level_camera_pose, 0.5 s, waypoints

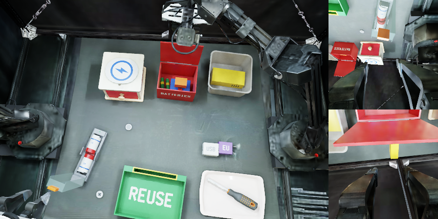R 76 709 495, 1 100 5, -99 0 12, 39. L -304 657 -14, 24 79 57, -97 18 17, 44. Camera 923, 1 95 30, 100 -1 0
R519677374501600505401500512039 L424664246524579557403518517044

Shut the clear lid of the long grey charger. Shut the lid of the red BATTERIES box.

R519677374501600505401500512041 L424675244527559576406500534044
